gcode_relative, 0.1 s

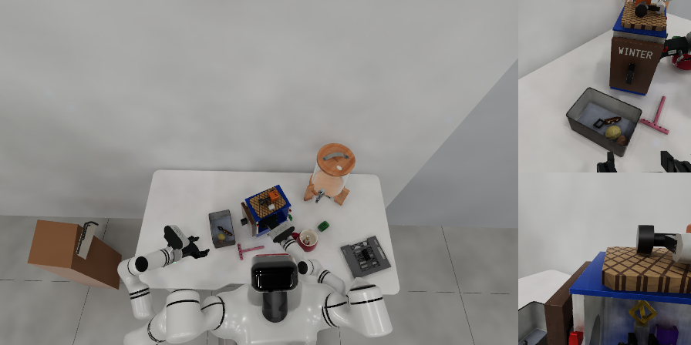R 443 14 104, 81 48 -33, 51 -86 0, 16. L 285 268 160, 42 -49 -77, -76 -66 0, 62. Camera -93 44 1396, 50 -1 -87, -3 -100 0

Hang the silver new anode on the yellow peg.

T1 G91 G1 X1.5 Y0.6 Z-1.9 A0.0 B0.0 C0.0 S0.0
